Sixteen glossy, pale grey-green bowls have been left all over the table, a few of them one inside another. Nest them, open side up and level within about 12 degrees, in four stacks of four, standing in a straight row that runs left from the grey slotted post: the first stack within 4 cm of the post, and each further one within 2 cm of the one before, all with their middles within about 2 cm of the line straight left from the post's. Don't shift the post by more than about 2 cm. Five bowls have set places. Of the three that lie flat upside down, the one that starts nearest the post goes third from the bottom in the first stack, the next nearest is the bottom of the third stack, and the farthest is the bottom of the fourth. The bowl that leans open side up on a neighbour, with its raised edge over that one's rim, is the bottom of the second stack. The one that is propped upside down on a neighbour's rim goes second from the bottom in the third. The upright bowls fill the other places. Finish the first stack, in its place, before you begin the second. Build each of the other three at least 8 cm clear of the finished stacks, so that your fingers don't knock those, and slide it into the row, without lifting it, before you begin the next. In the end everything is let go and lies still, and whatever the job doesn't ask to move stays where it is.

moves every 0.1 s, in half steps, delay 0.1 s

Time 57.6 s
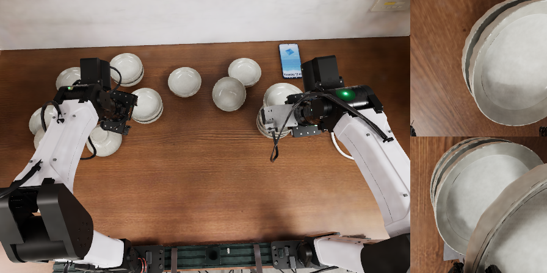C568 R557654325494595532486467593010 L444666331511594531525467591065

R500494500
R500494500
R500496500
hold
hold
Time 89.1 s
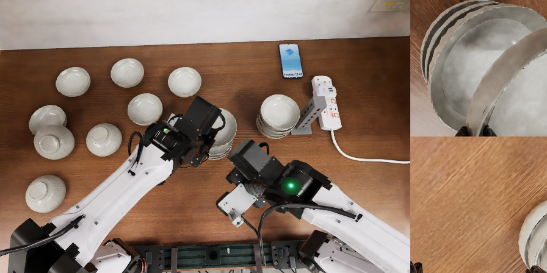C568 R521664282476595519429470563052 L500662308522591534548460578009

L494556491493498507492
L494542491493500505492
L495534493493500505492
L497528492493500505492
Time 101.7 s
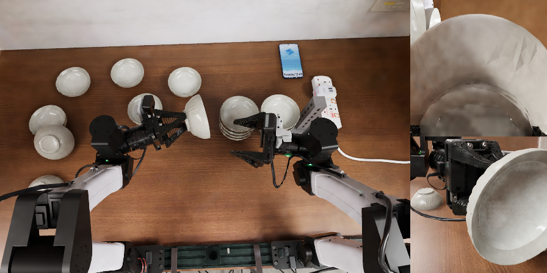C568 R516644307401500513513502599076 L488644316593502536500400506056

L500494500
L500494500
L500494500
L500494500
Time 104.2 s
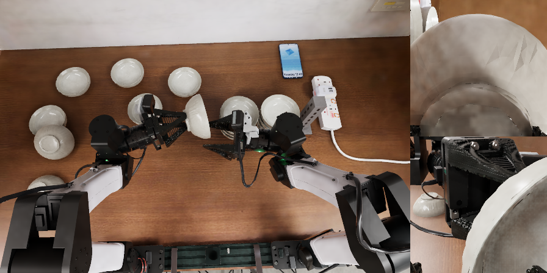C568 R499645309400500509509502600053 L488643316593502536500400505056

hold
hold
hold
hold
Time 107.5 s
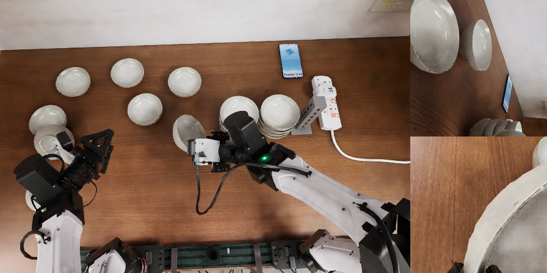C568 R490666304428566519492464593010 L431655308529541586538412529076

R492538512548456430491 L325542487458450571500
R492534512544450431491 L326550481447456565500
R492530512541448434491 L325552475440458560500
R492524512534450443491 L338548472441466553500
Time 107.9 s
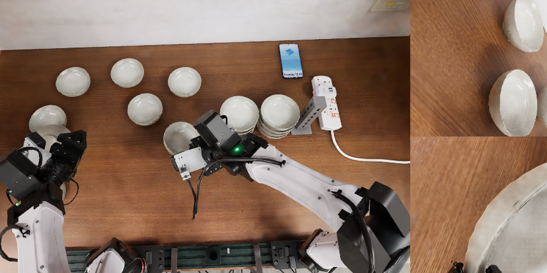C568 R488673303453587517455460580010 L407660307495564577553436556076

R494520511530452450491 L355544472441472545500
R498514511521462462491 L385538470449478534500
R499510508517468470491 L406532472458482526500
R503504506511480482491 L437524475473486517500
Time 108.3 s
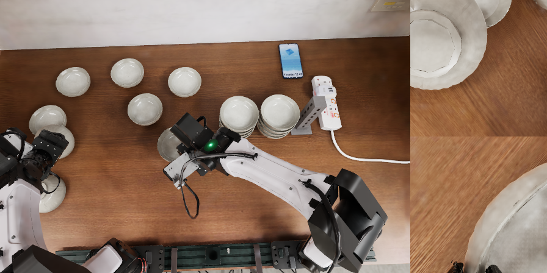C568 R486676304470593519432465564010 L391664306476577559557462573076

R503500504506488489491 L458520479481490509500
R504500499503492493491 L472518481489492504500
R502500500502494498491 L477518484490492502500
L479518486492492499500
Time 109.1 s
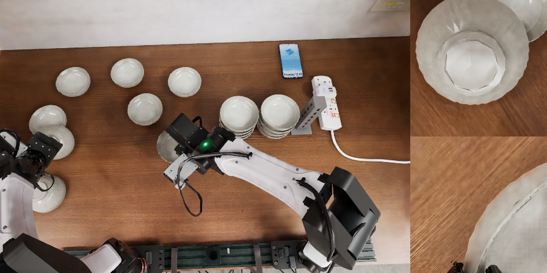C568 R486676304473594521427466559010 L386667303471580552555470578076

hold
hold
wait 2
R502516500 L492512510
R500532498498500498491 L485522517
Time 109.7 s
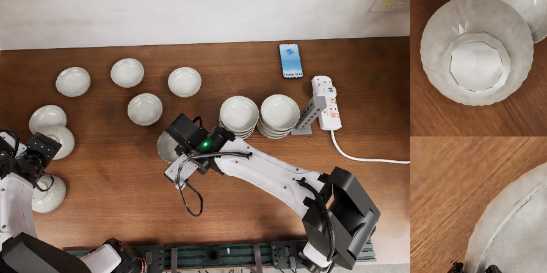C568 R486676304473594521427466559010 L385667303471581551555470578076

R502548498 L478532524
R507564495497502494491 L474534527
R511562492495502493491 L473532529
R509550492497502494491 L473532529
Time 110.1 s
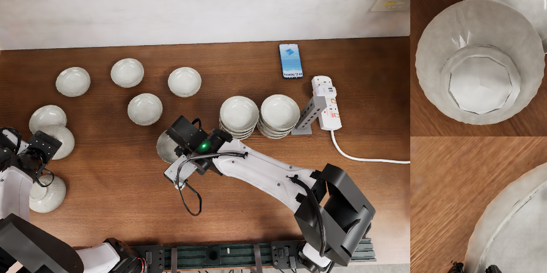C568 R486682305474594520426467559010 L381673307471581551555470578076

R505532495 L478530526
R505524495 L482530526
R507520495 L489522518
R508520497 L495516515
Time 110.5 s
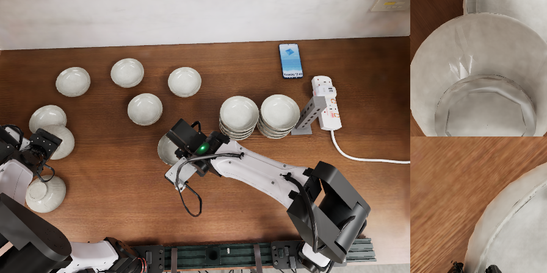C568 R485684304473594520426466559010 L378679311471581551555471578076

R508520497 L498506513
R508520497 L500502510
R508516497 L502500510
R506510497 L502498510
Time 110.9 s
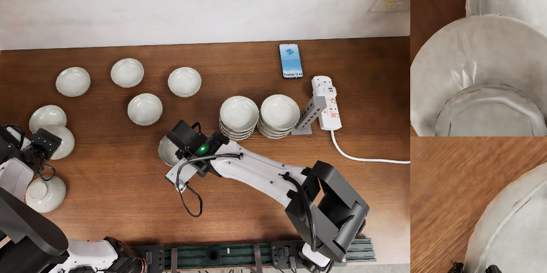C568 R486686304474595519426468559010 L377680311471581551555471578076

R502502500 L501500508
L501500508
L503500508
L505502505
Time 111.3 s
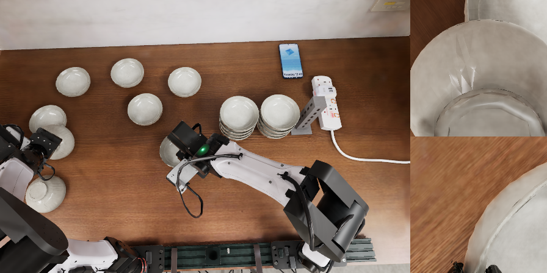C568 R487686304475595520426468560010 L377679311470581551555471578076

hold
hold
L504502501
hold
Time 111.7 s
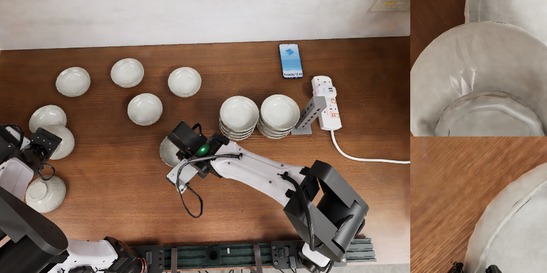C568 R487686304475595520426468560010 L377679312470581551554470578076

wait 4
L500504500
L500506502
L500506500
L500504500
hold
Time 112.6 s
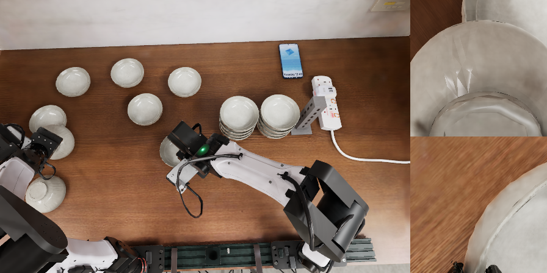C568 R487686304475595520426468560010 L377680312470581551555470578076

hold
R500500500500500500540 L500500500500500500460
R500500500500500500540 L500500500500500500460
R500500500500500500528 L499504494498500498460
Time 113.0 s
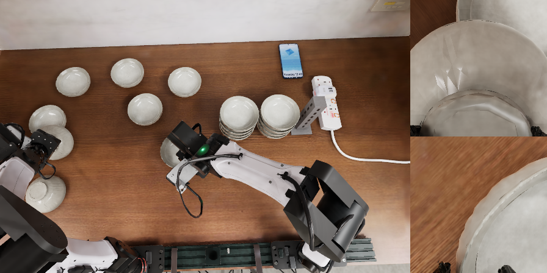C568 R486686304475595520426468560049 L377679313470580552555469578057

L501504494498500498460
R500490500 L501502494498500498460
R502480500498500502500 L501500496
R504462499497508509500 L501490496
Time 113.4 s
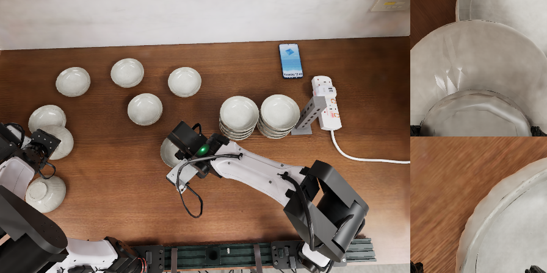C568 R487686304475595520426468560051 L377679313471580552555470578057

R506442499495514517500 L501480496
R510422500492524532500 L500466498
R515416495485532543500 L498452500
R524430496477540555500 L505434505509502503490
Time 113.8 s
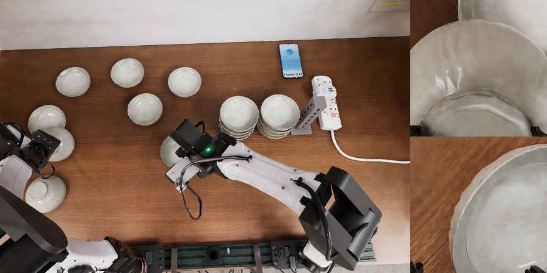C568 R488677304466592521436461566051 L378679311473583548554471579057

R522442496473544562500 L508418511515502505490
R527450491467544567500 L533404516531506501490
R526452487462542572500 L555396521542508496490
R530450486461538574500 L606404522555518480490
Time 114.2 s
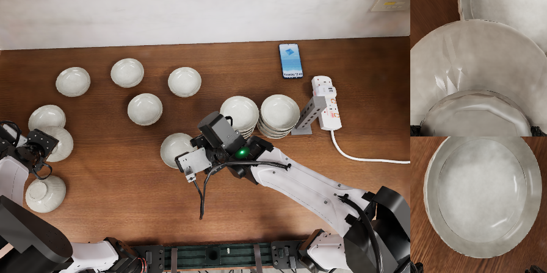C568 R493669306443578526470450581051 L381670311473580554554466577057

R532450484457534577500 L646422520563526466490
R533448482455526579500 L680438520564536452490
R535448479453520580500 L699440521565544442490
R539444479451510580500 L708442517559552434490
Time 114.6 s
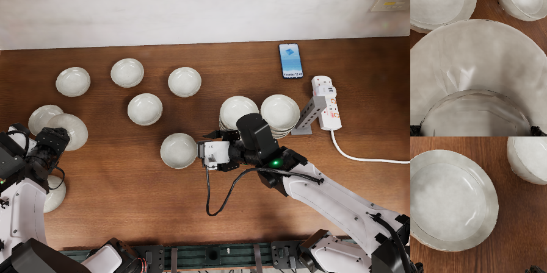C568 R500662308421552532507456590051 L403661313492562578554437556057

R543444478450504582500 L714444512554558429490
R548440475449492578500 L714448506543566425490
R552442470446482573500 L715452498533572425490
R547448469450472560500 L711456488519576427490
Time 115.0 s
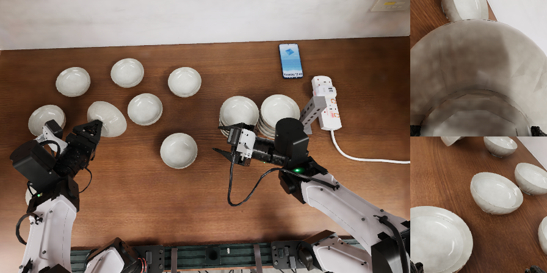C568 R509650310407517533528474592051 L433654318531535589543412519057

R541466468449466546500 L708460483508580430490
R533484468454466529500 L701472478494584434490
R525490471461470519500 L694478473485586440490
R514498477471478509500 L667482470479578453490
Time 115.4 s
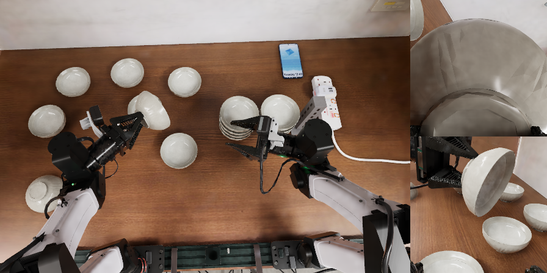C568 R515643309402500520520492598051 L465647320572511569519402496057

R509506484478486504500 L643480472477572463490
R506506491486490501500 L604468481485556474490
R506506497490494500500 L579466486491544483490
R506506499492496501500 L544474486494528489490
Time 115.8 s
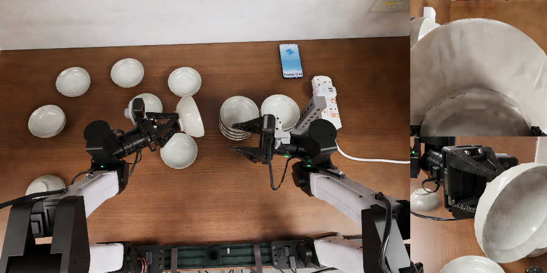C568 R515643306401499514514499599051 L485646318590504543502400504057

R504504501 L524478487499518494490
R504504501 L510480490502512498490
L509480492504510499490
L507480493506510499490
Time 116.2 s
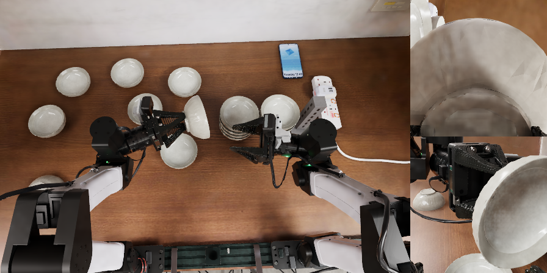C568 R516644306401499513513503599051 L487646317592503540500400507057

L507480493508510499490
L507484493506508499490
L505490493504504499490
L503494495
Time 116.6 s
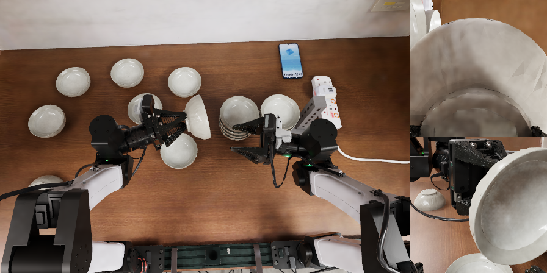C568 R516644306401499513513503599051 L488644317593502536500400506057

L500494498
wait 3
R484500503
R470502505
R457502508500498502500
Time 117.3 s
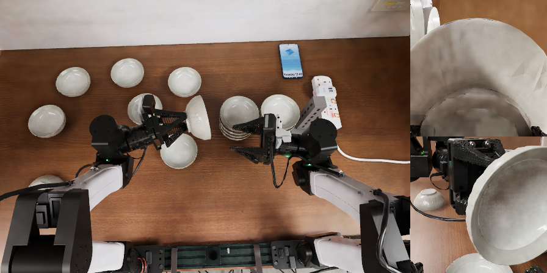C568 R515645306401499512512503599051 L488644316593502536500400505057

R445500512
R444498516500500502500
R444496518
R450492517
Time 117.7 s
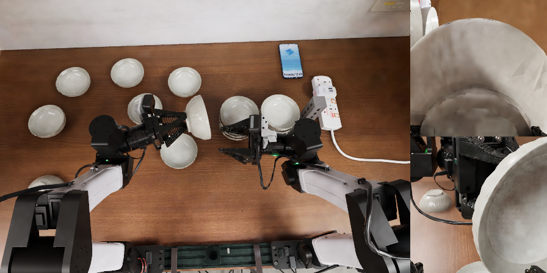C568 R506646306400499508508504600051 L488643316593501536500400504057

R454490514503504504500
R464490513503506504500
R470494514500506502500
R482492511
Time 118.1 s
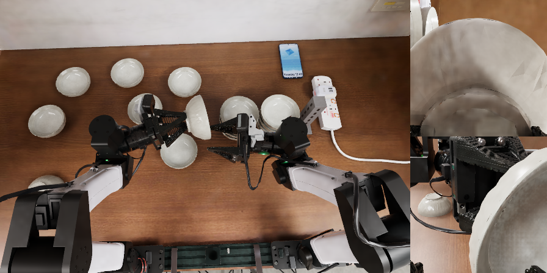C568 R500646307400498508508504600051 L488643316593501536500400504057

R488490510
R492490510
R491492508
R491492506
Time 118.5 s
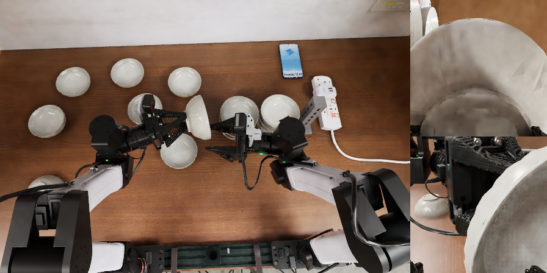C568 R500646308400498509509503599051 L488643316593501536500400504057

R491492506
R493494505
R497496505
hold
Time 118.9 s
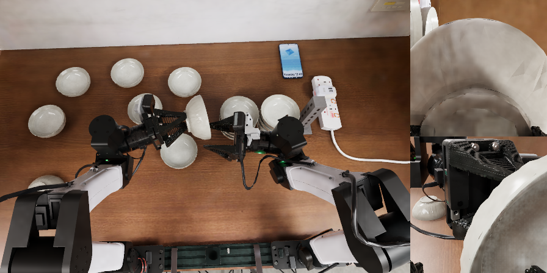C568 R499645308401498510510502599051 L488643316593501536500400504057

hold
hold
hold
R500500498500500500460
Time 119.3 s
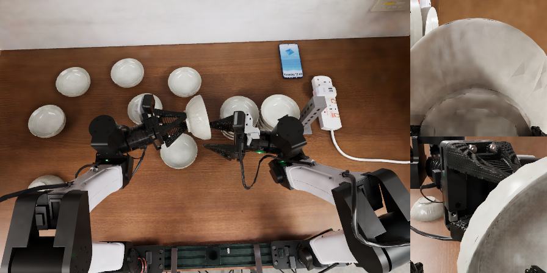C568 R499645308401498511511502599051 L488643316593501536500400504057

R500500498500500500460
R500502498500500500470
R500500500500500500488
R500500500500500500490
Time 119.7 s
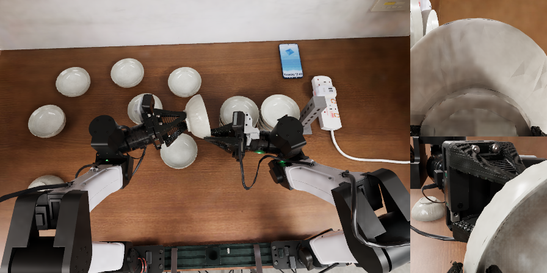C568 R499645308401498510510502599011 L488643317593501537500400504057

R500502500500500500490
R500500500500500500490
R500500500
R500502500
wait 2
L502502498500502500514
L502502498500502500509
L498502498500502500507
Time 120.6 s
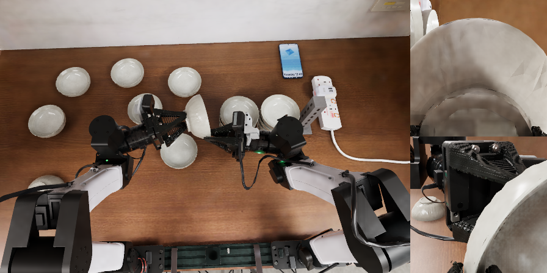C568 R499646308401498510510503599011 L488643316593501536500400504067

L494502501
R500500498504502497490 L484502499
R498502498505504495490 L475502498
R493508497510510488490 L456504504496492501500
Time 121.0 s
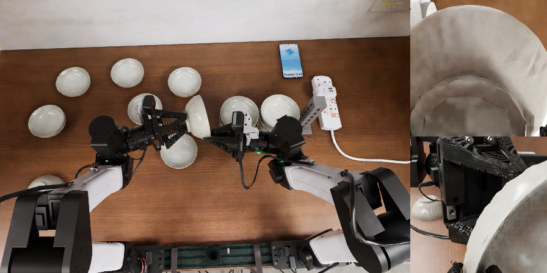C568 R498647308400499510510504599011 L488644315594501534500400505065

R492510501517516481490 L441502511496488501500
R491518504528520466490 L426504528491476504500
R486512502545518455490 L421514537483470505500
R480498504561510446490 L413522560476458513500
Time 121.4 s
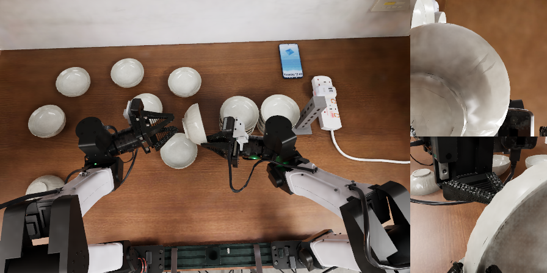C568 R497656305403520515517507598011 L478647316591506541499401517065

R478486514572502440490 L404522585477448518500
R479488518576490435490 L396520608477440531500
R479492520575482432490 L390524620473436540500
R481492520573472430490 L385532627468436546500
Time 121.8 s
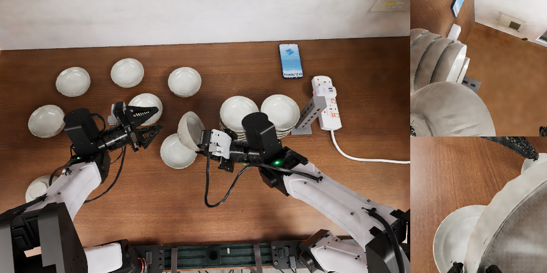C568 R493660303417552519509480597011 L465653326578526557499409542065

R482494522566464429490 L380540632463438552500
R484504521560458430491 L375556630455442555500
R484512521554454429491 L374562624452446558500
R485512517549448432491 L379558617452454560500
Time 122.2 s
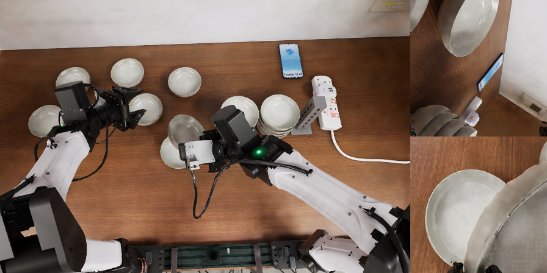C568 R490662303440578518476461589011 L450659344553558562504425566065

R483510517543444433491 L382558611450460560500
R485506517536446443491 L396554600452468558500
R487504517532450452491 L405552590455476555500
R491500516526460463491 L418544574462482550500
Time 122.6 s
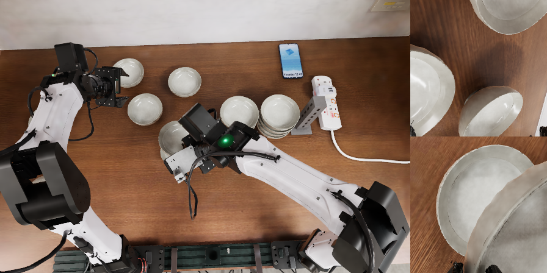C568 R488665303465592517441464572011 L436666358527584546508450586065

R492498514519466472491 L428540560469486544500
R494494511513478483491 L445534543478490535500
R495494507509486492491 L455530533485494527500
R496494503506492497491 L469526520489496520500
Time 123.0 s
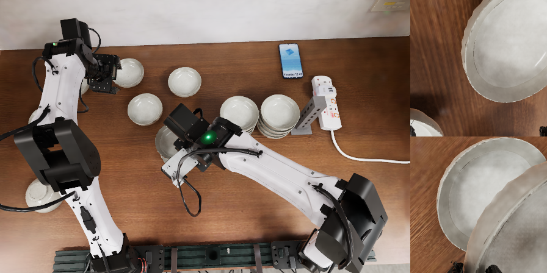C568 R487666304473594520428467561011 L428669365513593536510463592065

R496494501502494500491 L480524512492498514500
R494494501 L487522504494500511500
R494494499 L491524504494500509500
R494496499 L491524504494500509500
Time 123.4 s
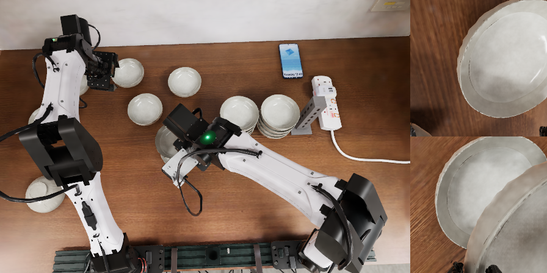C568 R487665304474594521427467560011 L426669366510593535511464593065

R496498499 L492524503493500507500
L494522501493500507500
L496514501495500505500
L498504500
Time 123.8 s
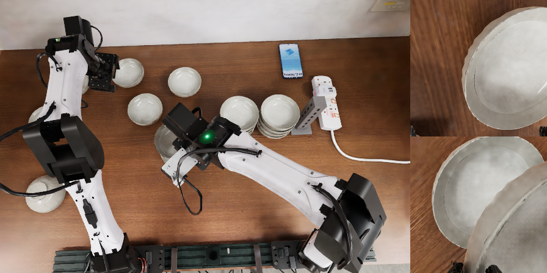C568 R486665305474594521426467559011 L426672366507594532512467594065

hold
hold
hold
hold
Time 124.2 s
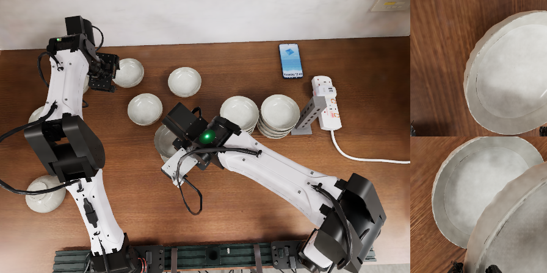C568 R486665305474594521426466559011 L425672367506595532512467594065

R499518496 L503518504500500498481
R501534496 L505534507502500498481
R503554493 L508554511500500498491
R512574488497502496491 L513576502
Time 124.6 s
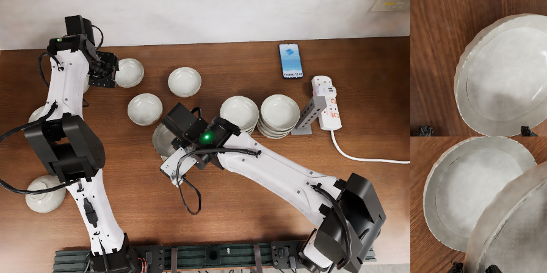C568 R485667305471593522427464558011 L425673369505593535513464593047

R514578485 L514582499493500497500
R514574485 L512582498491498497500
R514560489 L507566495491498497500
R515548491 L505552495493496497500
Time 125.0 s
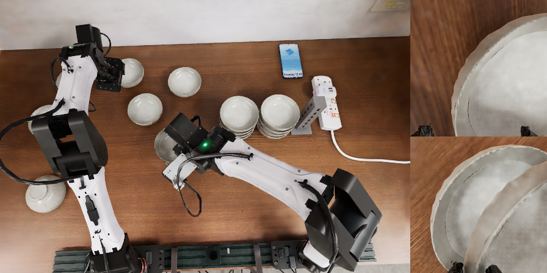C568 R485676304472593522427464558011 L427683371506594534514465593047

R513534494 L503536491495496497500
R513524494 L502528489495496497500
R513520494 L502524489495496497500
R513520494 L502522489496496499500
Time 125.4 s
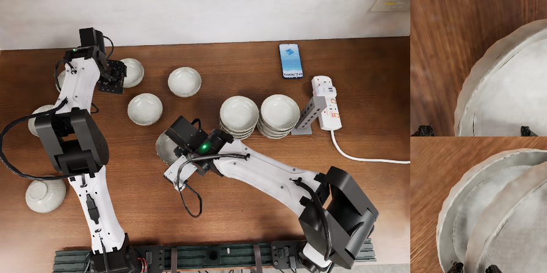C568 R485678304472594521426465558011 L427685371506594534514465593047

R513520494 L502522489496496499500
R513520494 L502520489495496497500
R511514494 L503514491
R506506499 L502506498
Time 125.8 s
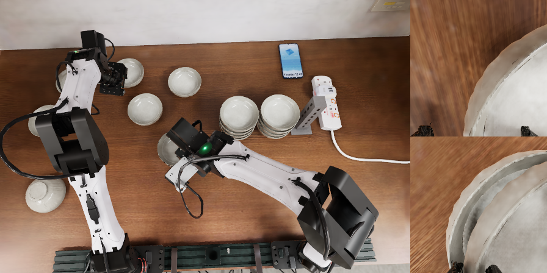C568 R487680303473594520426466559011 L427687370506594533512467594047

L502504498
hold
hold
R500498500500500502540 L500500500500502500460
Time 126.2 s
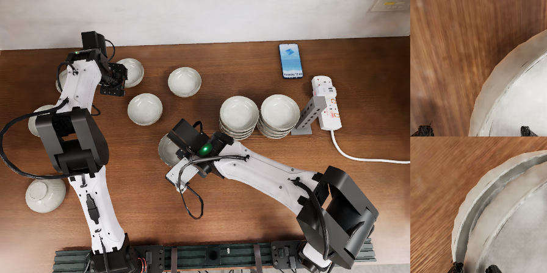C568 R487681303473594520427466559011 L427688370506594532511467594047

R500498500500500502540 L500498500500502500460
R502498500500500500529 L500498500500502500477
L500498500500502500491
R502494500 L502492500500500500491
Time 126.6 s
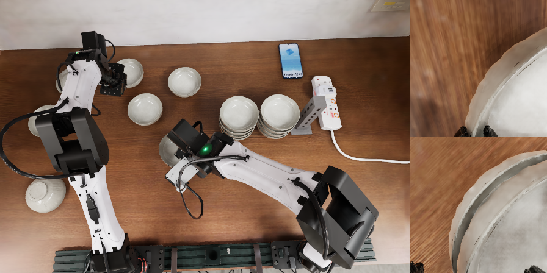C568 R486681303473594521427466559052 L427688370506594532511467594010

R502492500 L502484500500500500491
R502484500 L509460492500498500491
R504474497 L514434487500494498491
R502460500 L530398472501492496491
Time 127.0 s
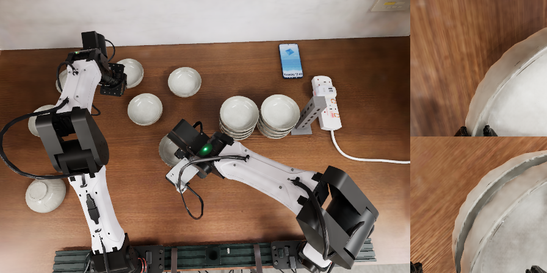C568 R488681302475595519426468560052 L428687368507595530511470595010

R498442502 L540366462508488497491
R503424504505500507500 L553342446514486498491
R508414501508502509500 L562332428516486497491
R533416492508504509500 L570352404514488498491
